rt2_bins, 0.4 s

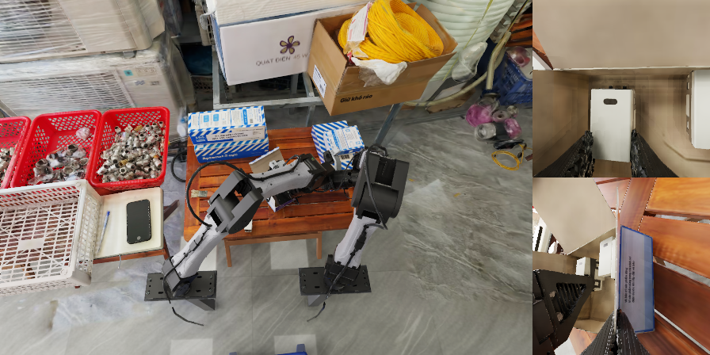R 312 -185 65, 21 85 -48, 34 -52 -78, 1. L 282 -66 39, 27 44 -86, 52 -82 -25, 24. Camera -166 -27 983, 48 -1 -88, -3 -100 -1

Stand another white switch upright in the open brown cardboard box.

0 128 128 128 128 128 128 255 130 127 120 125 126 128 220
